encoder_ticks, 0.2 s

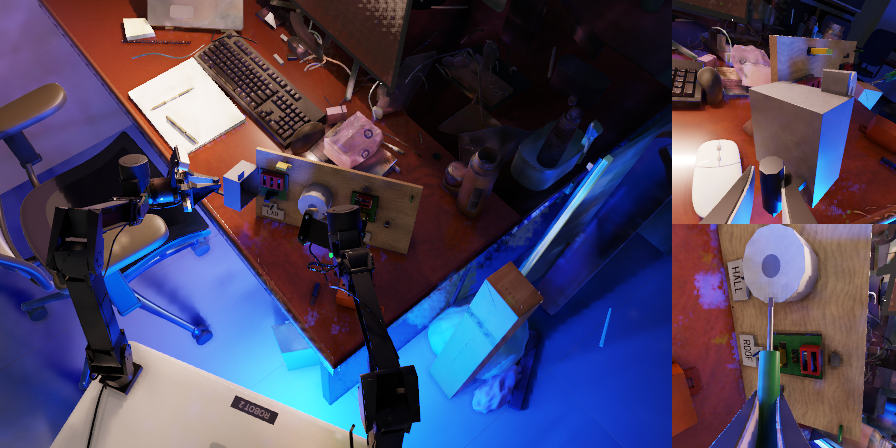R joints 33 100 87 -30 10 -67, 434 -60 176, 67 26 -69, 72 -1 69, 15. L joints 19 108 58 27 69 7, 458 288 126, 62 -77 -18, -72 -64 27, 20. Camera -153 -269 1244, 47 19 -86, 37 -93 0
2428,3188,3039,1703,2156,1282,15,2265,3279,2704,2358,2828,2125,20

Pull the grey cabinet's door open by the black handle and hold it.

2410,3202,3062,1657,2151,1144,0,2265,3279,2704,2358,2828,2125,19
